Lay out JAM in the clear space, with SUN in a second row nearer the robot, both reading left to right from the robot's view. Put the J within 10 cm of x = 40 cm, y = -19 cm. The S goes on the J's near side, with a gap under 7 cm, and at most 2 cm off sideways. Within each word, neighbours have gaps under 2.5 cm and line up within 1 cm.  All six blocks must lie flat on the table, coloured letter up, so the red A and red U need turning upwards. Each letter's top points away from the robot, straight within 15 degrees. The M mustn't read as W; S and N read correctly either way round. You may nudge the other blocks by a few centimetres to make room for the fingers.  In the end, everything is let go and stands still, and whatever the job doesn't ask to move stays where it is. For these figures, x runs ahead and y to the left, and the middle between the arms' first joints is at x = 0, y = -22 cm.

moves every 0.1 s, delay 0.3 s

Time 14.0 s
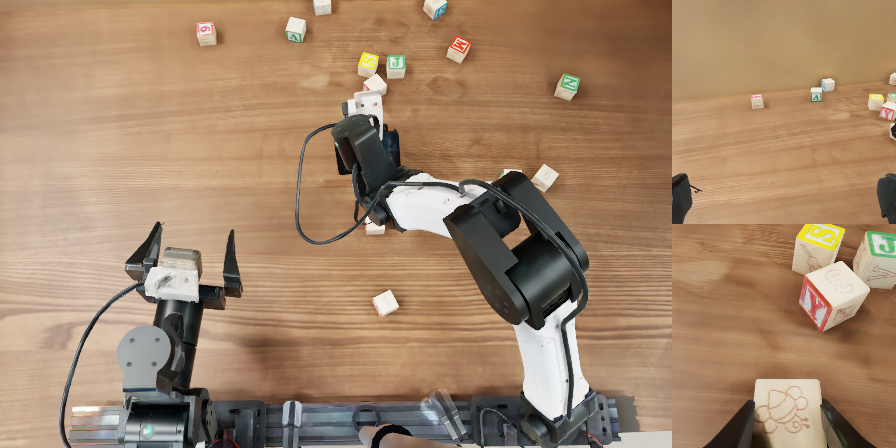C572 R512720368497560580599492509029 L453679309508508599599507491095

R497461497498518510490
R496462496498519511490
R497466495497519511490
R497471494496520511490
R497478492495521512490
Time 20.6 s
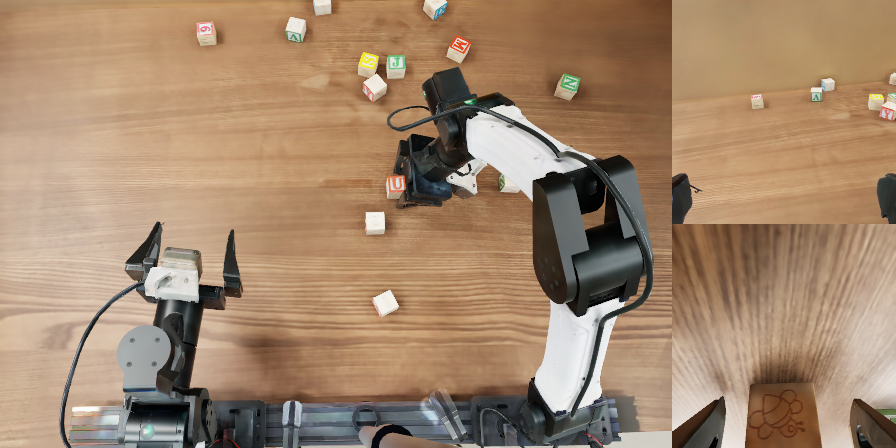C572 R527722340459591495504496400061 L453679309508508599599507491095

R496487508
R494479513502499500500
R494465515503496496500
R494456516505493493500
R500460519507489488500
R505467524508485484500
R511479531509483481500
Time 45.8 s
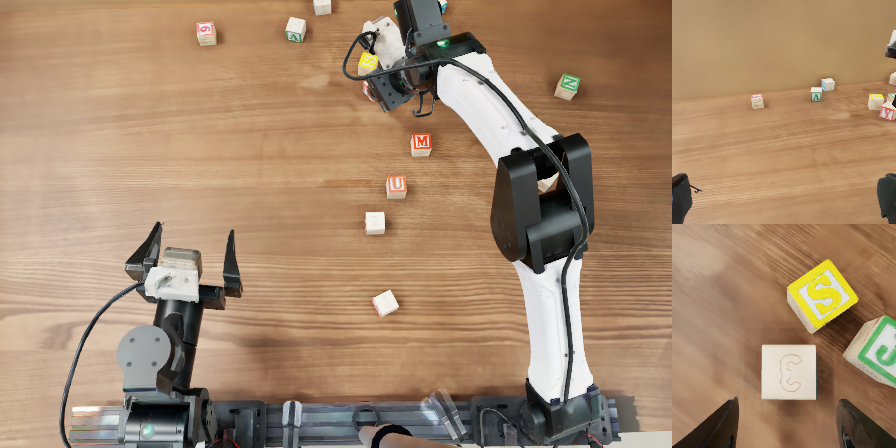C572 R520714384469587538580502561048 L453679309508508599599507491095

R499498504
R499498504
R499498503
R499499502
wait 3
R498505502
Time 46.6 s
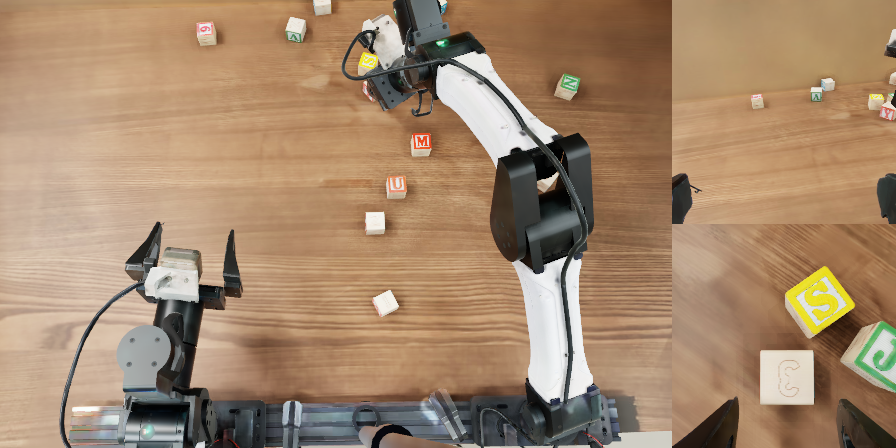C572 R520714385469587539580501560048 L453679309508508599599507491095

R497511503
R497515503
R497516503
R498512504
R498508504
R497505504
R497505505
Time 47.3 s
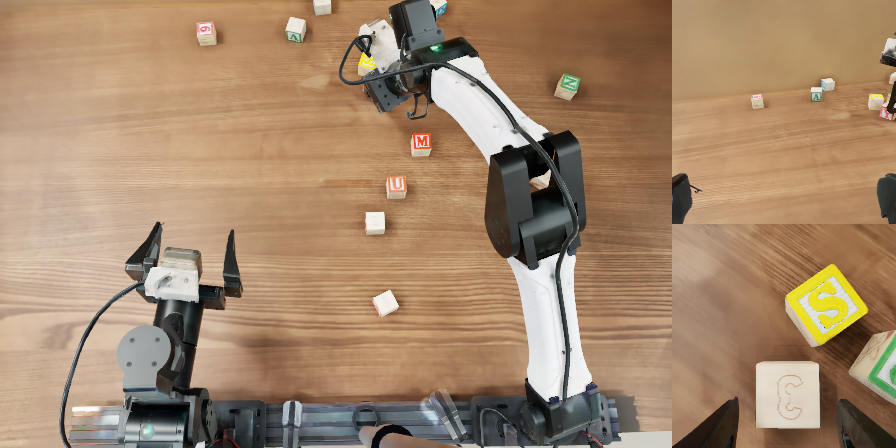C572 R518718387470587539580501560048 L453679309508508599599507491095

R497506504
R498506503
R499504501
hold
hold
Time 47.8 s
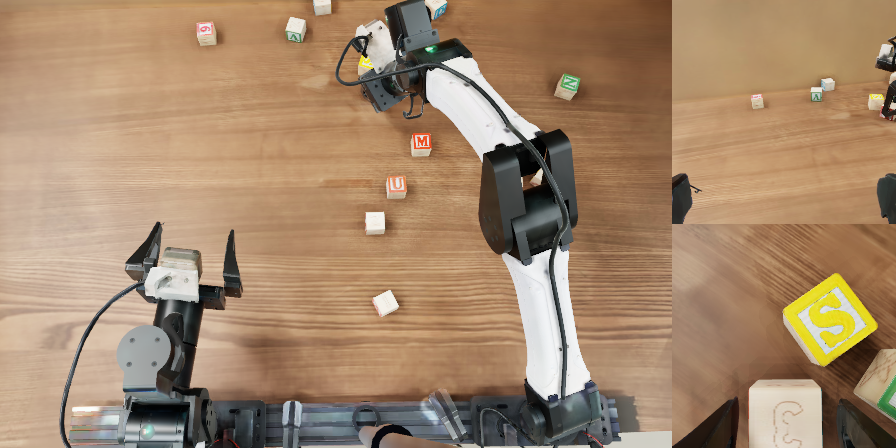C572 R517721389469587539580501560048 L453679309508508599599507491095

hold
R500499500500500500473
R500499500500500500473
R500499500500500500487
R500500500500500500491
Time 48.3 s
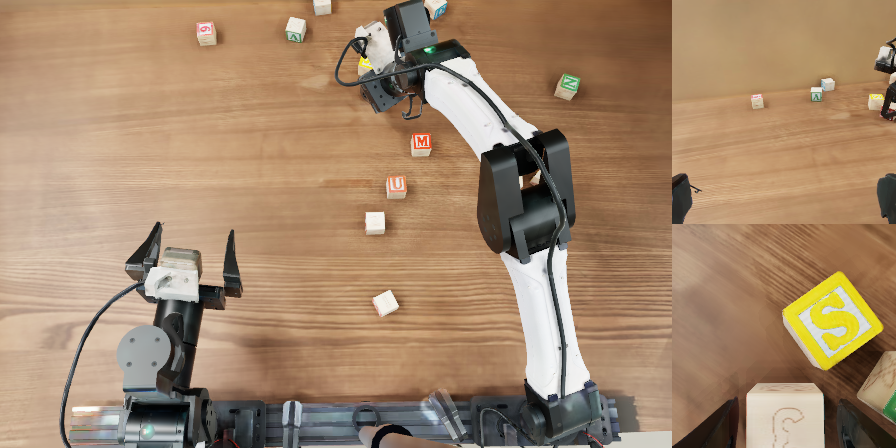C572 R517722389469587539580501560041 L453679309508508599599507491095

R500500500500500500491
R500500500500500500491
R499499496
R498499492
R498500489
R500500486
R500499483
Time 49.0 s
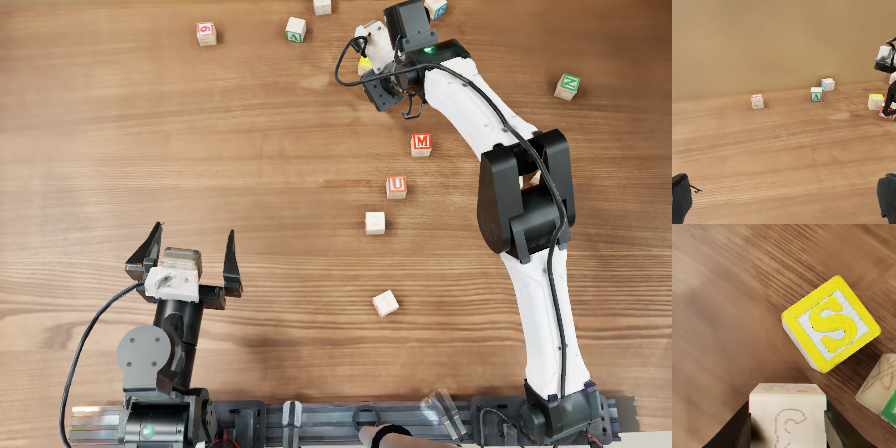C572 R517722389469586540580501560030 L453679309508508599599507491095

R499499481497499499490
R499499480497499499490
R499499482
R500499484
R500499487
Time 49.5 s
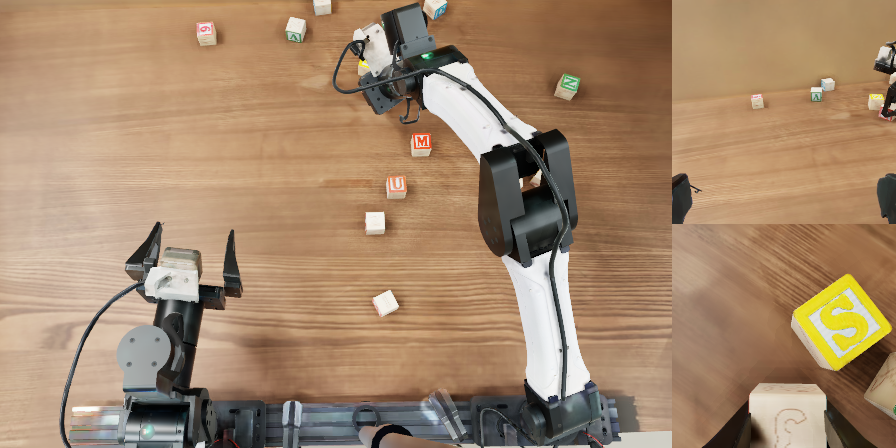C572 R516722388469586541580500559030 L453679309508508599599507491095

R501499488
R501499488
R501499488
R501499488
R501499488
R501499488
R501499491
R501499494
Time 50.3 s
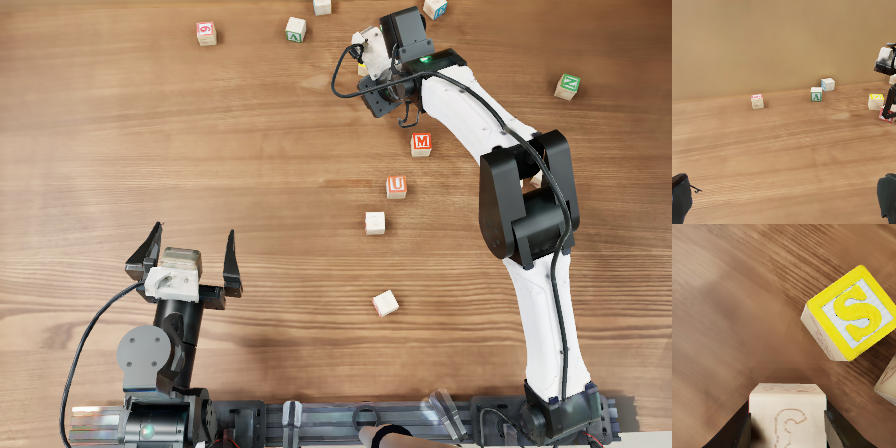C572 R516722386469586541580500560030 L453679309508508599599507491095

R501498496
R501498497
R501498498
R501498498
R501498498500500499532
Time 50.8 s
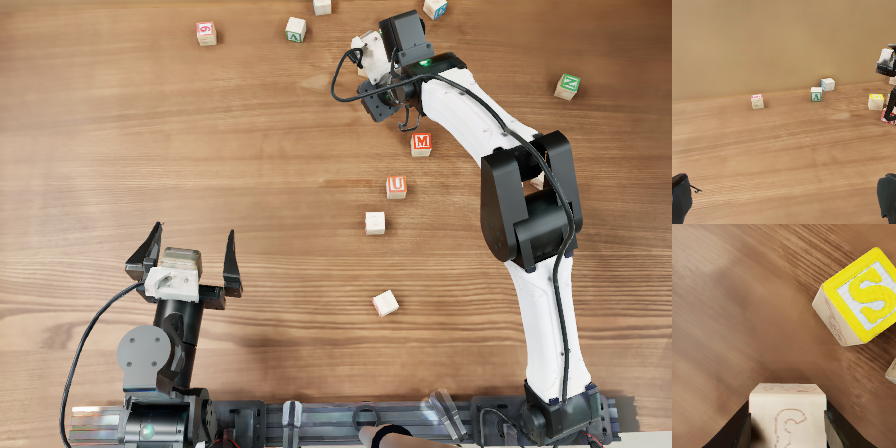C572 R516722384470587540580500560030 L453679309508508599599507491095

R501498498500500499532
R501497499500500500519
R501494502
R502493503
R503493503
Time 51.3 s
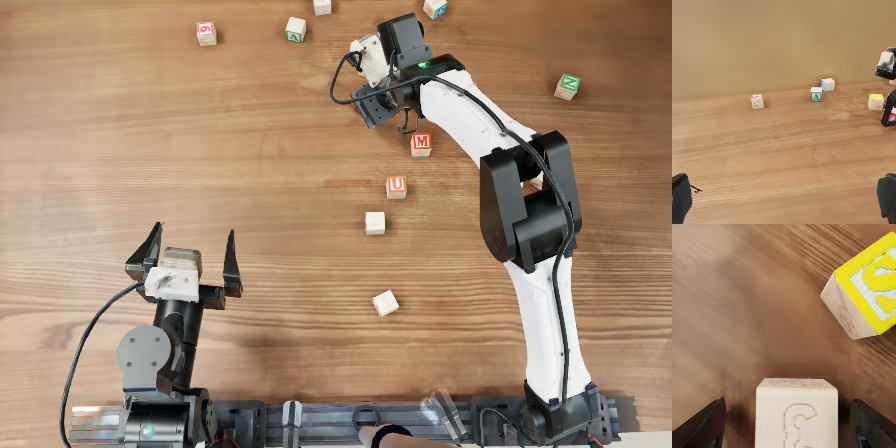C572 R515723383470587538580501560060 L453679309508508599599507491095

R500486509
R497478516
R496464519503501501500
R496459518505502501500
R501466510504509501500
R504467508505516502500
R509463509506522503494
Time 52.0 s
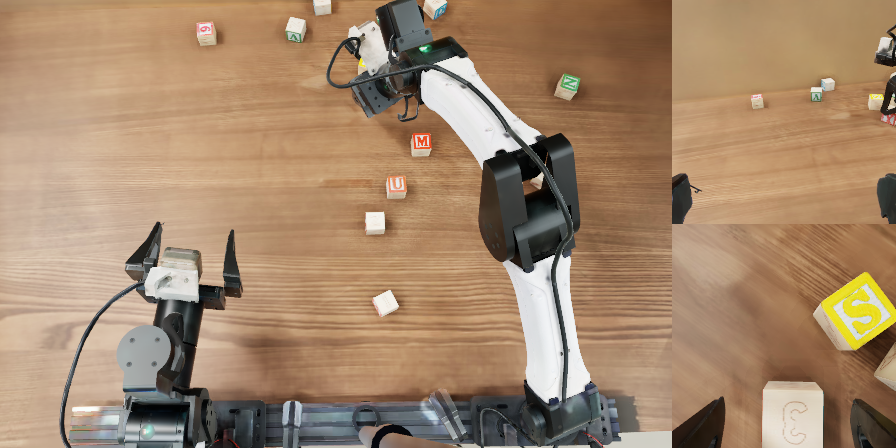C572 R515715385470588538580501560061 L453679309508508599599507491095

R514456510508525503494
R521461514509527503491
R526471515509528503494
R527486515508526502491
R526494514507524501494
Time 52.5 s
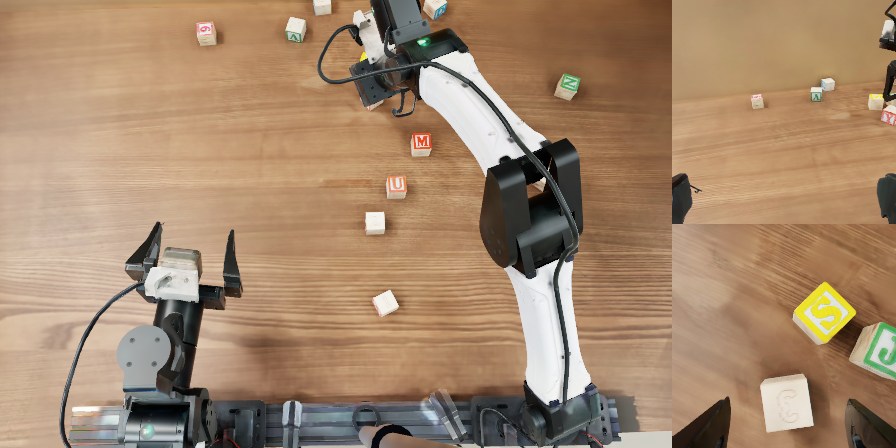C572 R516708385478587544590501544054 L453679309508508599599507491095

R524494513506521501500
R518489512506515501500
R516489512505512501500
R514490511505510501500
R514492511505509501500
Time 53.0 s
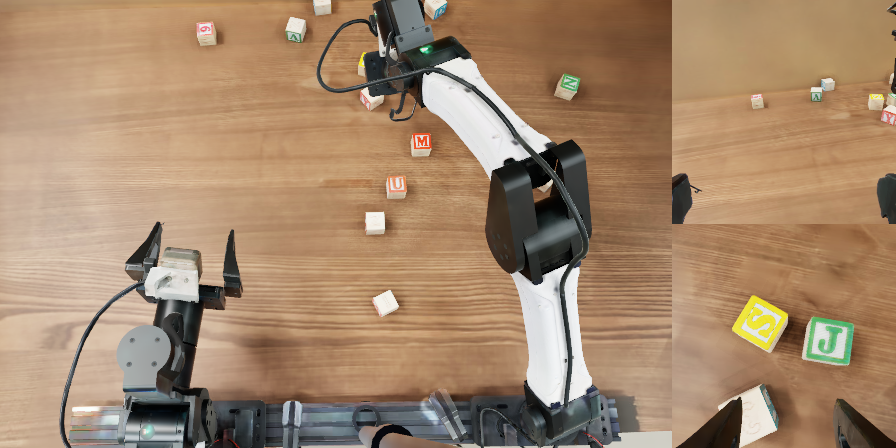C572 R522708388490584554598500519045 L453679309508508599599507491095

R514495511505508500500
R514497510504508500500
R514497510504508500500
R512497509503506500500
R511498508502505500500
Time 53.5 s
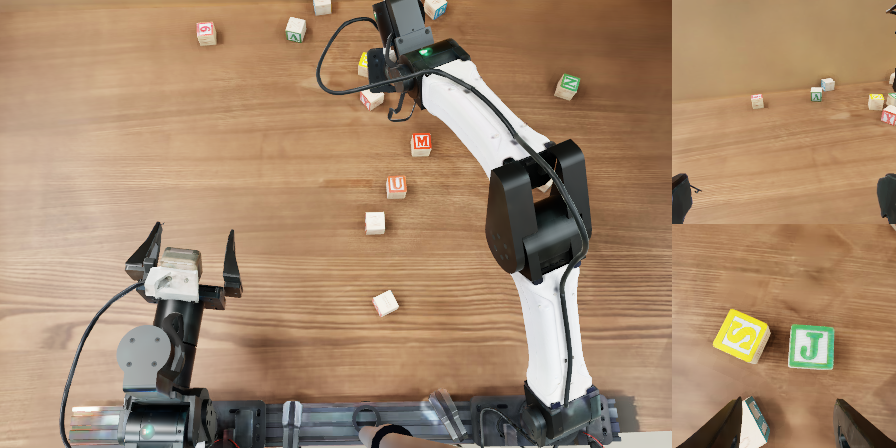C572 R524708390494582557600500510045 L453679309508508599599507491095

R510497507502504500500
R510497507502503499500
R510497507502503499500
R510497507502503499500
R510497507502503500500
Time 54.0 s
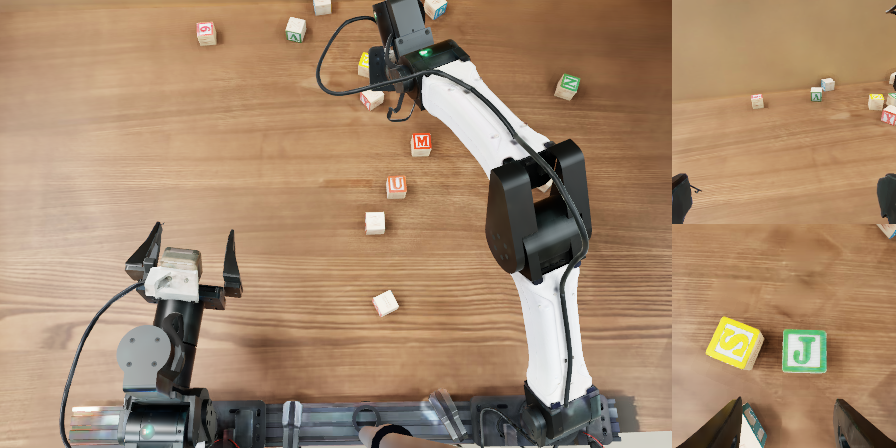C572 R524708390496581558600500506045 L453679309508508599599507491095

R509498507502503500500
R509498507502503500500
R509498507502502500500
R509498507502502499500
R509498507
R509498507
R509498507
R509498507
R509498507
R509498507
R507498505
R503499504
R500499503
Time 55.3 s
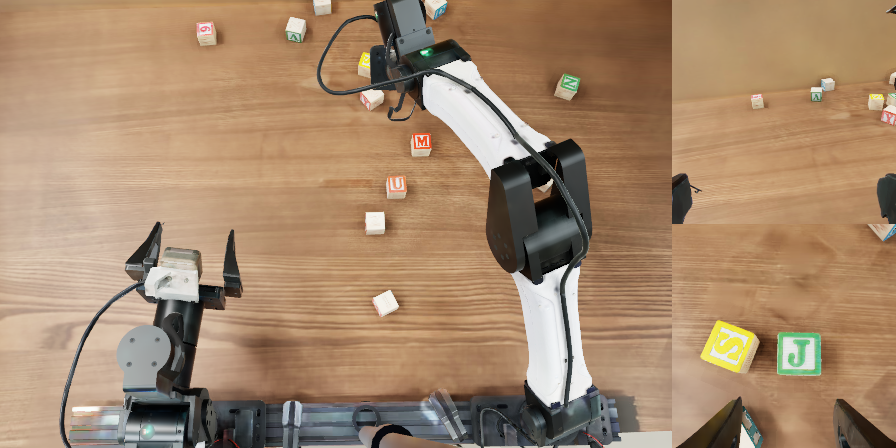C572 R526707391497581559600500505045 L453679309508508599599507491095

R500499502
R499499502
R500499502
R500499502
R500499502
R500503504
R501507505
R501509506
R502512505
R502515505
R501516506
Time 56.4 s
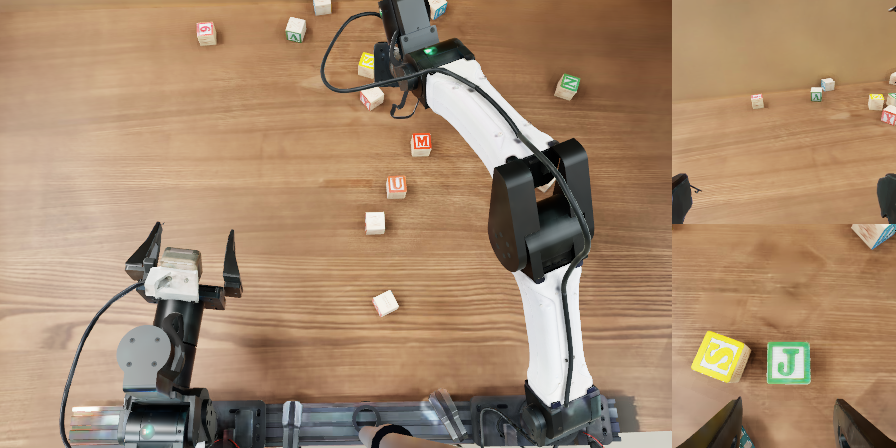C572 R527707392498580560600500503045 L453679309508508599599507491095

R500516508
R499512509
R499506509
R499502508
R498500507
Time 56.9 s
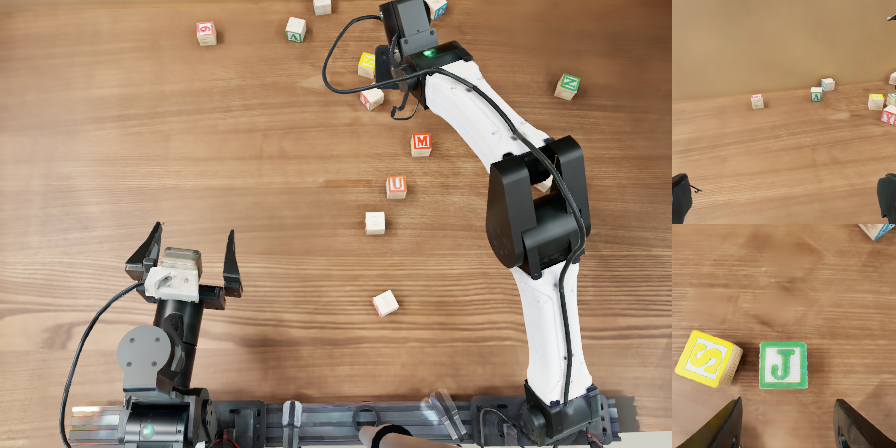C572 R528711393499581559600499503045 L453679309508508599599507491095

R498501506
R498502506
R498502506
R498502506
R498502506
R498502506
R498502506
R499502504
R500502502
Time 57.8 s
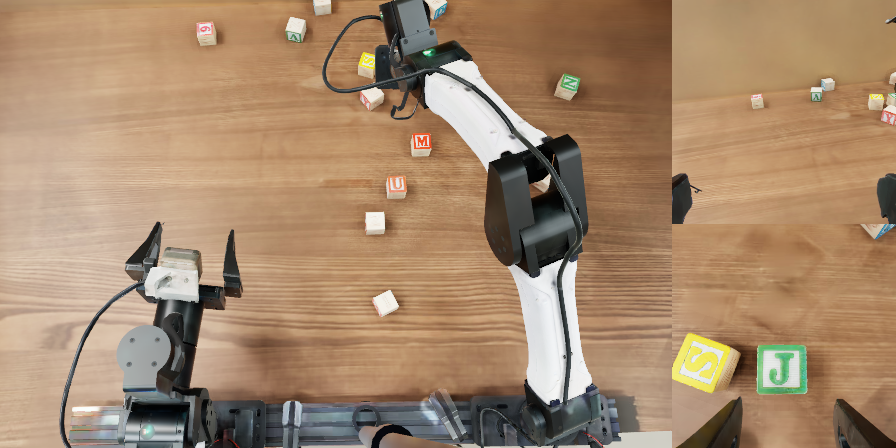C572 R528711394499581559600499503045 L453679309508508599599507491095

hold
hold
hold
hold
hold
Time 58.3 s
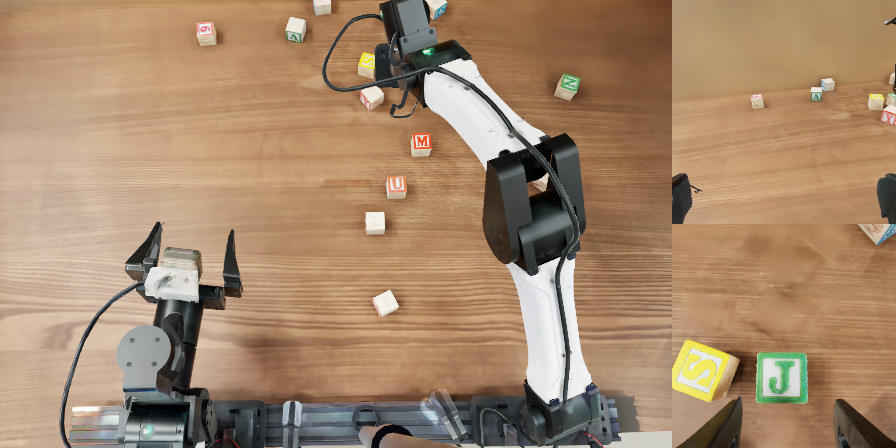C572 R528712395499580560600499503045 L453679309508508599599507491095

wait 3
R499506502
R500512504
R500515505
R500515505
R499511505
R499507505
R499505505
R499505506
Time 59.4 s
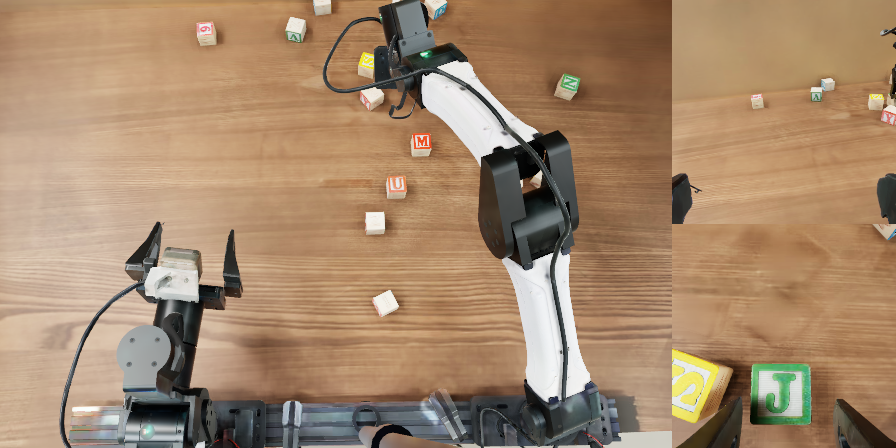C572 R528717397499580560600499503045 L453679309508508599599507491095

R499506506
R500506504
R500504501
R500502499
hold
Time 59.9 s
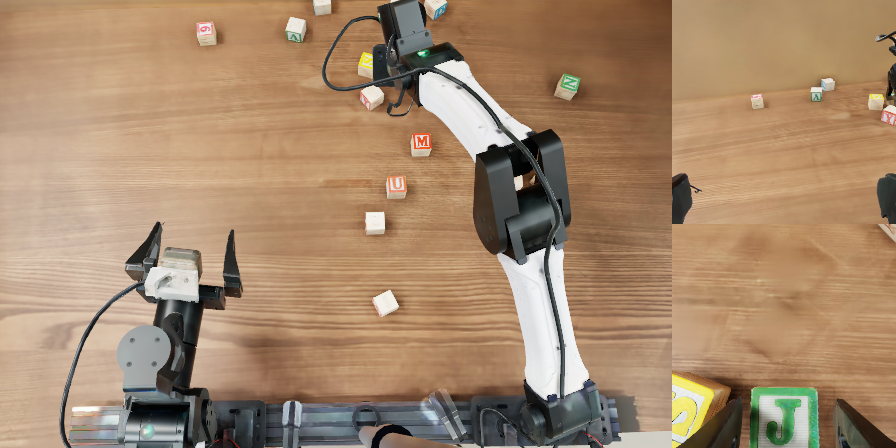C572 R527719400499580560600499503045 L453679309508508599599507491095

hold
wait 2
R500500498499500500476
R500500499499500500476
R500500499500500500489
R500500499500500500491
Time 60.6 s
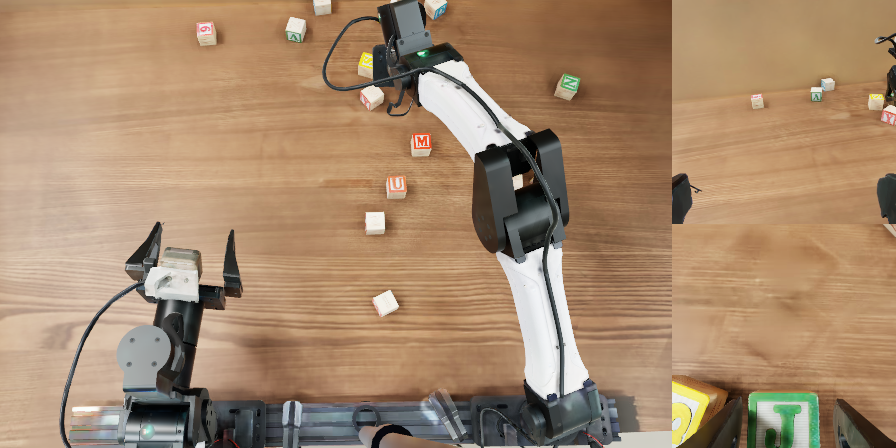C572 R527720400499580560600499503038 L453679309508508599599507491095

R500501498499500500491
R500501498499500500491
R499492503
R499484507
R498472507
R499465505
R498460494
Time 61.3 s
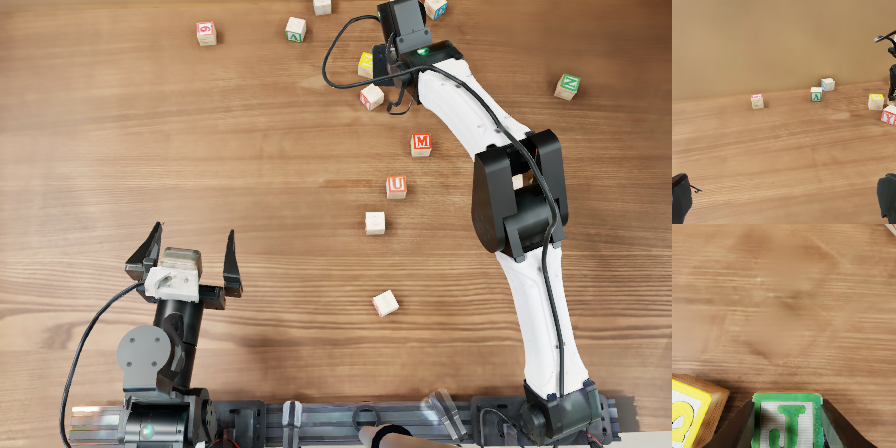C572 R527719401499581559600499504030 L453679309508508599599507491095

R496457485
R492463470
R488458462503501502490
R484457464505501502490
R481464462505501502490
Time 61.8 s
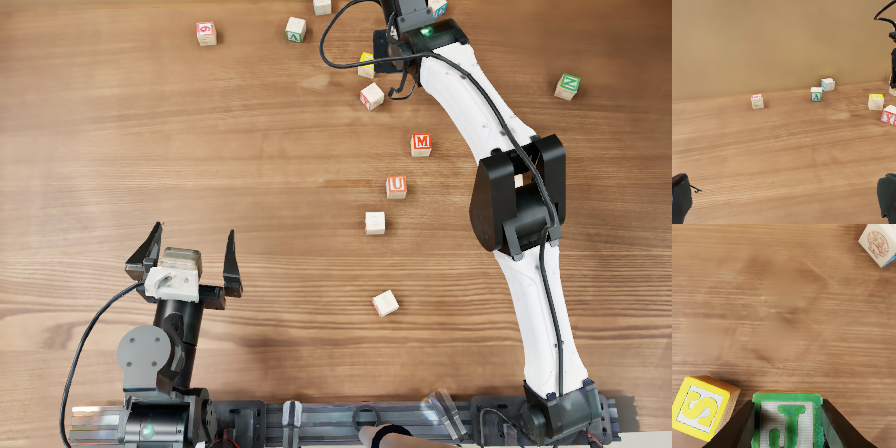C572 R528711399500583556600498504030 L453679309508508599599507491095

R484474459504502501490
R488481460503503500490
R488482459503504500490
R487482459504504501490
R488482459504504501490
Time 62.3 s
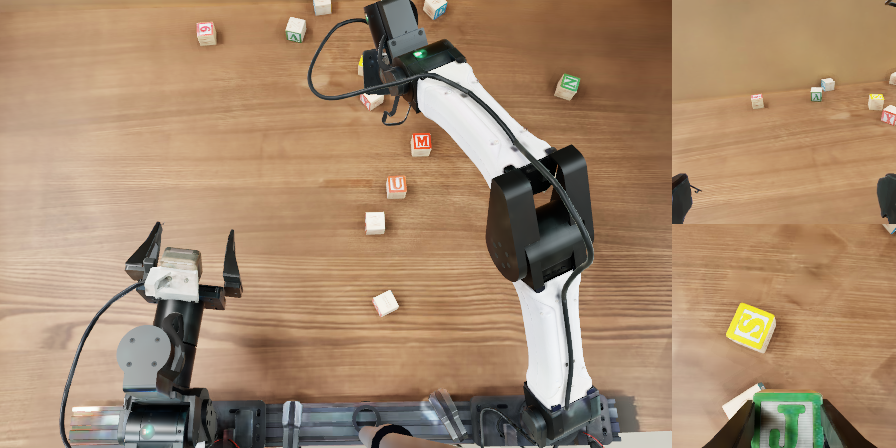C572 R522704385497582557600499507030 L453679309508508599599507491095

R488487459504504501490
R490493459504504501490
R492497460504504501490
R497506471504504501490
R501511482504504501490
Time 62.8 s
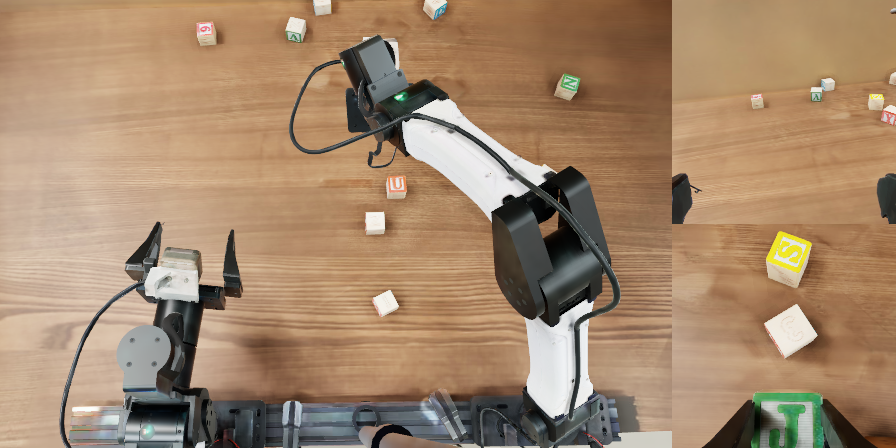C572 R515705369497582557600499507030 L453679309508508599599507491095

R505513489503504500490
R505512491502504499490
R504511493502503499490
R503514493501503499490
R504517491499503498490
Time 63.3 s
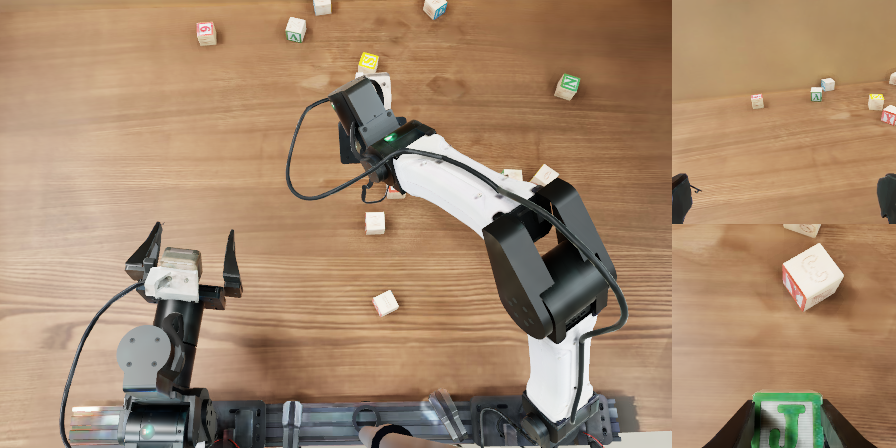C572 R513712362496581559600500507030 L453679309508508599599507491095

R504517491499503498490
R504517491499502498490
R503516492499502498490
R503517493498502497490
R503517493498502497490
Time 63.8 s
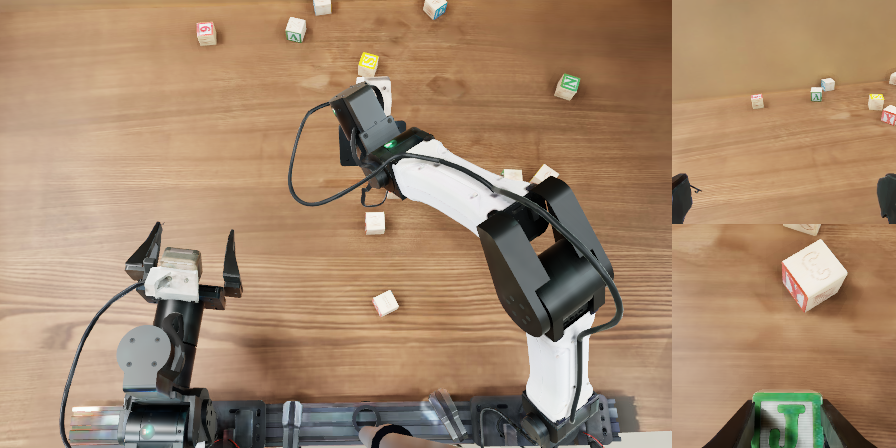C572 R513714362495579561600501506030 L453679309508508599599507491095

R503513493499502498490
R502507494
R502505494
R503506493
R503506493
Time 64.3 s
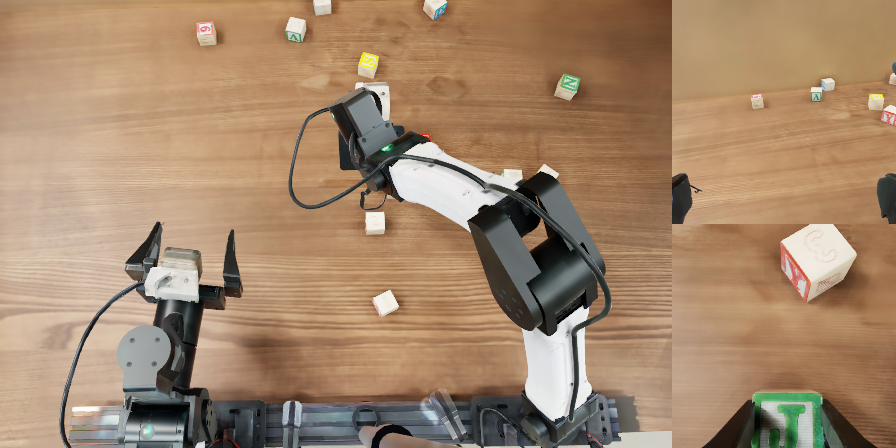C572 R513718362496580560600501506030 L453679309508508599599507491095

R503506493
R503506493
R503505493
R502503495
R501500498
hold
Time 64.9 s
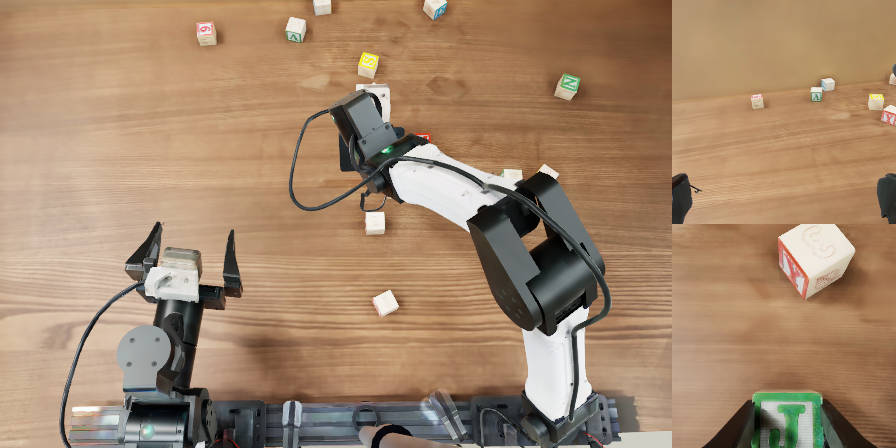C572 R513719362497580560600500505030 L453679309508508599599507491095

hold
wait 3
R500499499500500500532
R500499499500500500532
R500499499500500500520
hold
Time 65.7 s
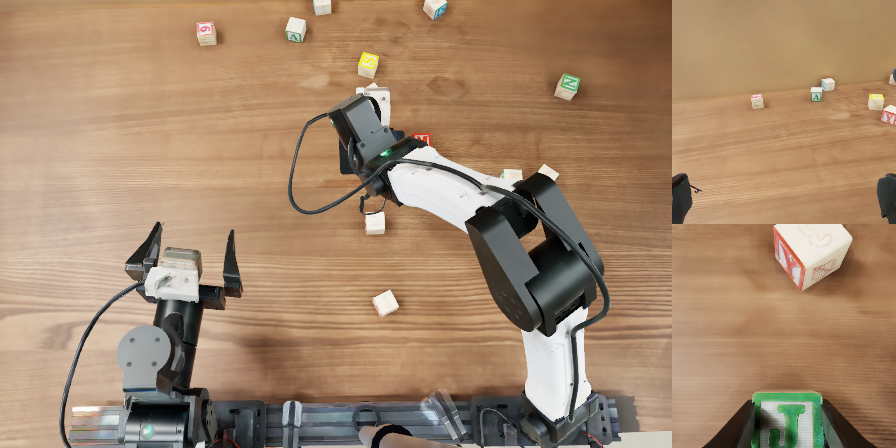C572 R514720361498580560600499504036 L453679309508508599599507491095

hold
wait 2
R497491506
R494483512
R496469513
R497457515503500502500
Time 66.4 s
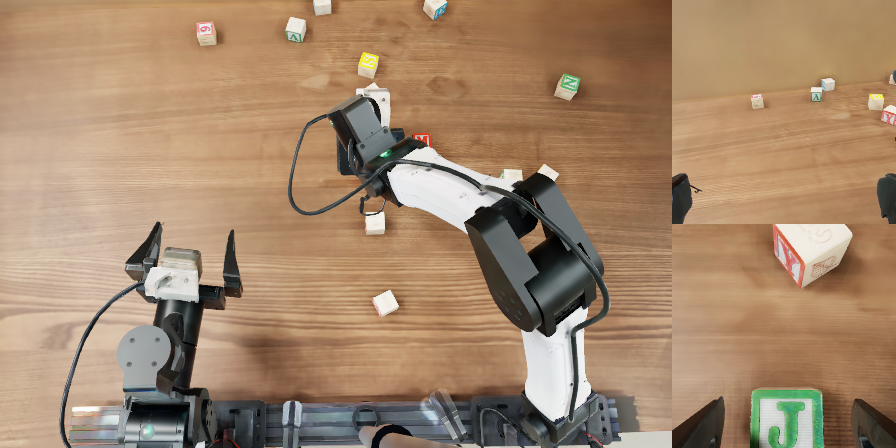C572 R514720360498580560600499504061 L453679309508508599599507491095

R515455511502501502500
R529446513502503503500
R538445517503504504500
R540452519503504505500
R537463516502502504500
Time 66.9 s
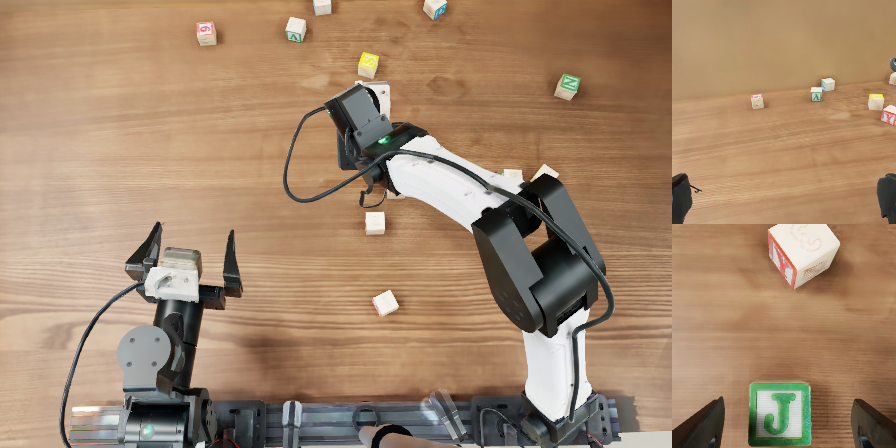C572 R516715360502584555600495503061 L453679309508508599599507491095

R536472514500502504500
R537476515499502504500
R535477516500501504500
R535475519501501504500
R535475519501501504500
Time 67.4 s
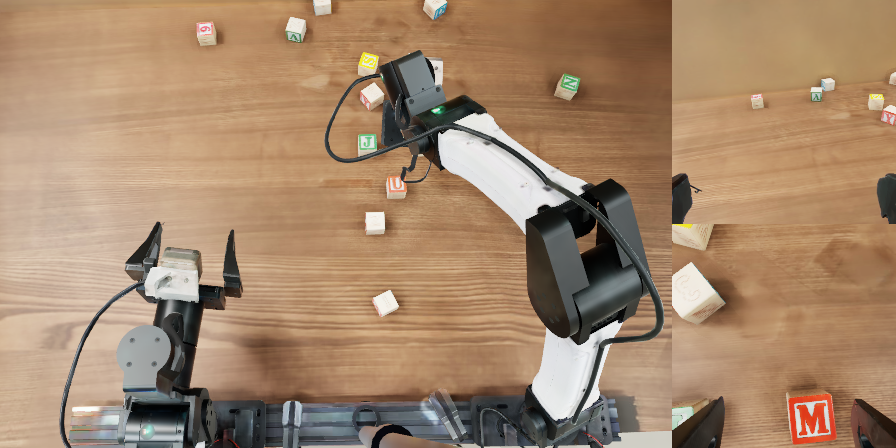C572 R534707364507585552600496493061 L453679309508508599599507491095

R534476519501501504500
R536478519500502504500
R536481519499502503500
R535485519499502503500
R536492518498501503500
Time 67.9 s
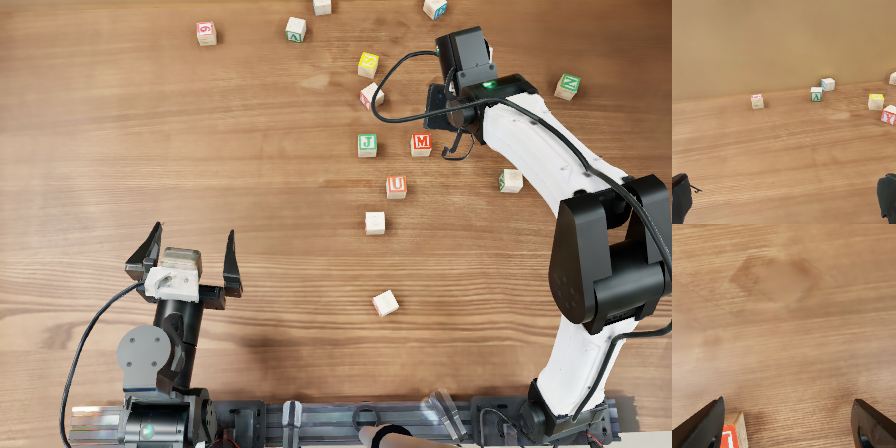C572 R551705368510588547599497485061 L453679309508508599599507491095

R538499516496501503500
R537499516496501503500
R538497517497502503500
R538496517498502503500
R537496517498501503500
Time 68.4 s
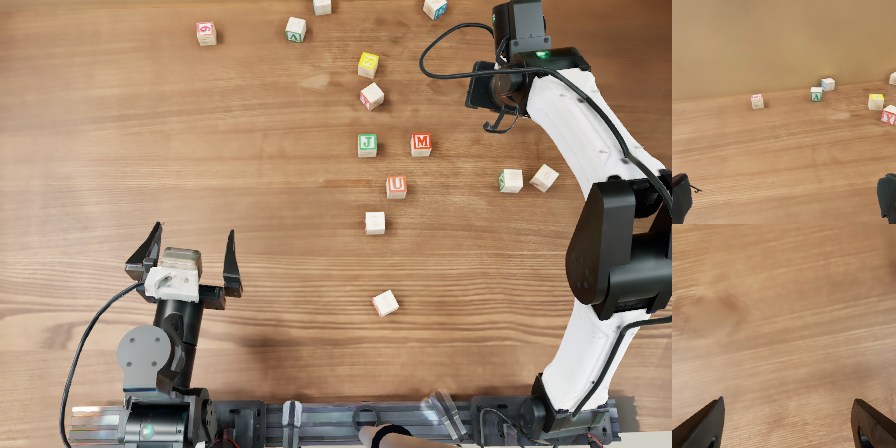C572 R567702373512590542597497477061 L453679309508508599599507491095

R539498516497501503500
R539500517497502504500
R537501516498502504500
R532503514499500503500
R526504512500499503500
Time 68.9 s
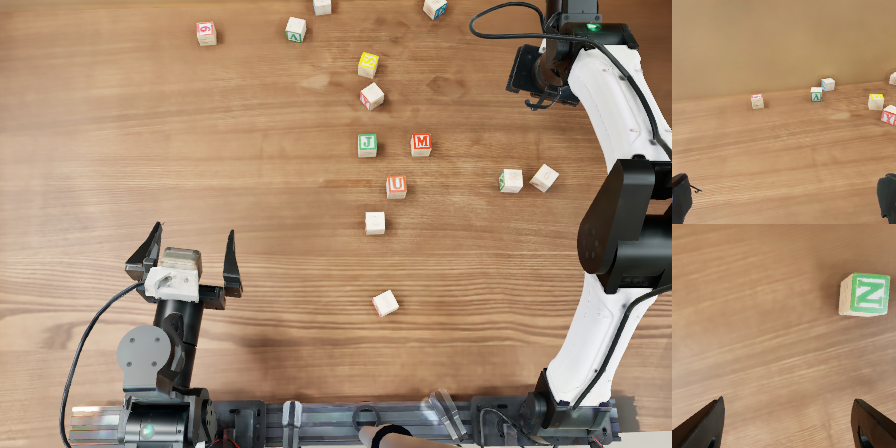C572 R584702378515592536595497470061 L453679309508508599599507491095

R521504511500498503500
R517503509500498503500
R512502508500498503500
R510502507500498502500
R508503507500498502500
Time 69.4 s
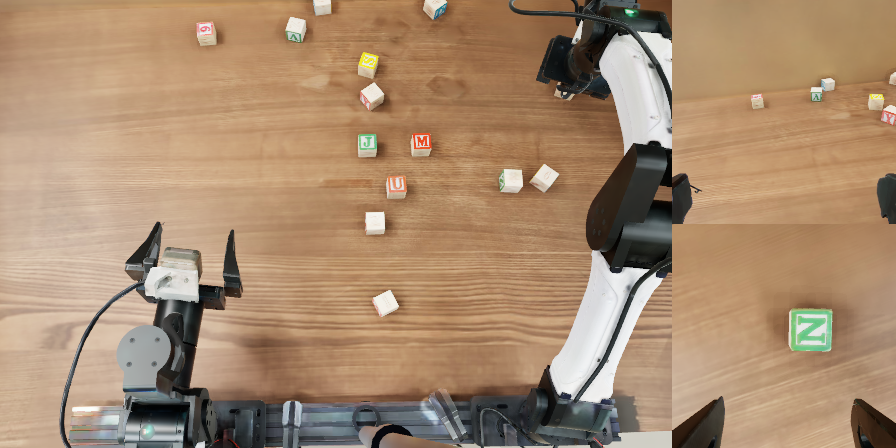C572 R596704382515593533594497465061 L453679309508508599599507491095

R509504506500498502500
R510505505500498503500
R510504505501498503500
R510504505501498503500
R507502505501498502500
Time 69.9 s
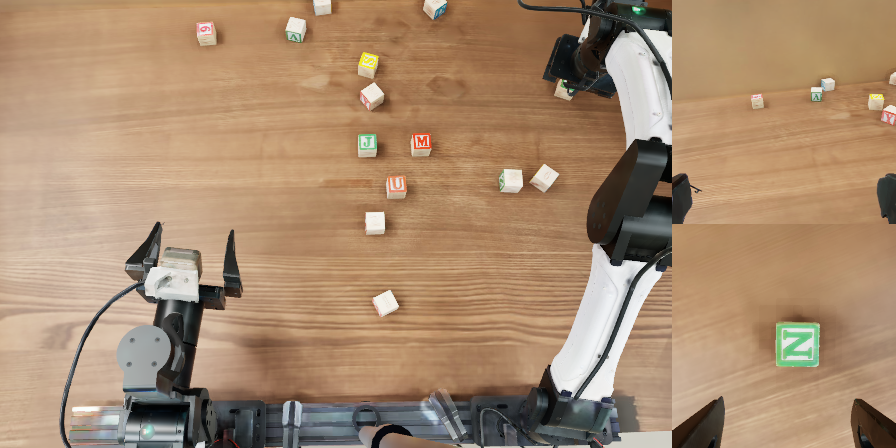C572 R599706383515594532593497465061 L453679309508508599599507491095

R505501506501498502500
R503500506501497502500
R503498506502498502500
R503498505502498502500
R503498505501498502500
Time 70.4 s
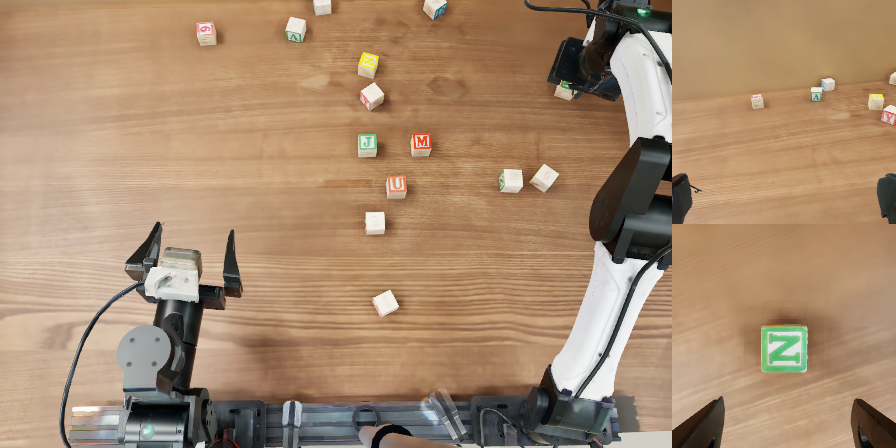C572 R601708383514594531593497464061 L453679309508508599599507491095

R503498505501498502500
R503498505502498502500
R503499504501498502500
R503500504501498502500
R503500504501498502500
R503499504501498502500
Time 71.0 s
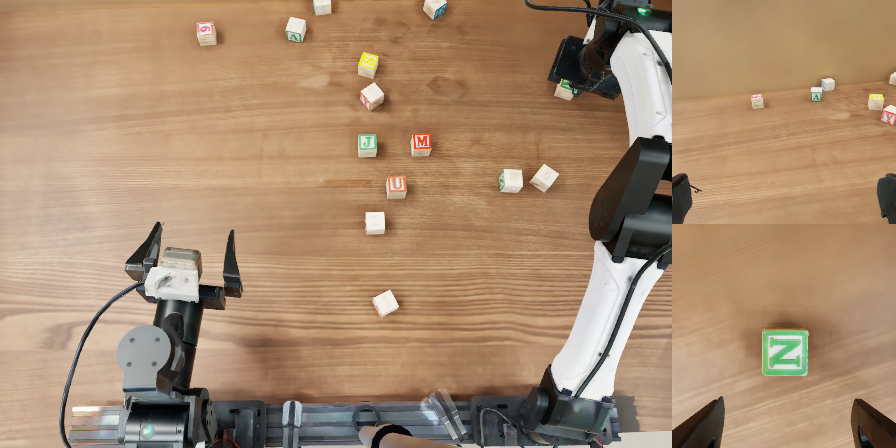C572 R601708383515594531593497464061 L453679309508508599599507491095

R503500504501498502500
R503500504501498502500
R503499504501498502500
R503499504501498502500
R503500504501498502500
R503500504501498502500
R503500504501498502500
R503500504501498502500
R503500504501498502500
R503499503
R502499502
R500498502
R499498502
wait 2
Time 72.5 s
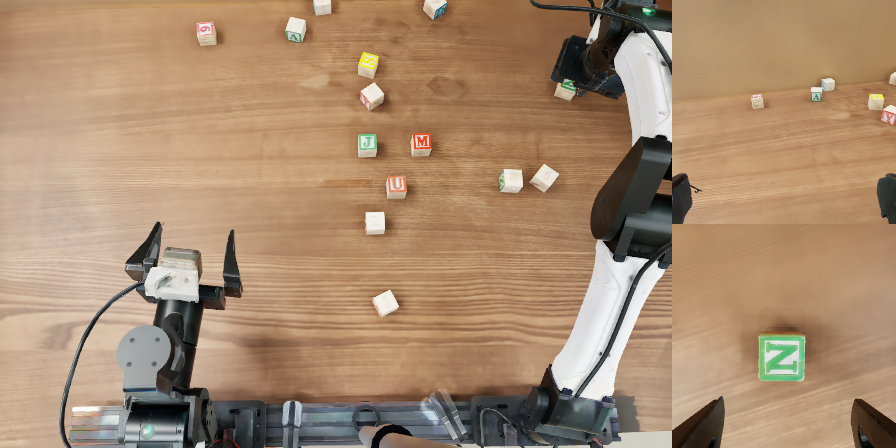C572 R602708384513594532594499465061 L453679309508508599599507491095

hold
R500507501
R500514501
R502522503500501500500
R502528501
R501529498496501501500
R501528497496502501500
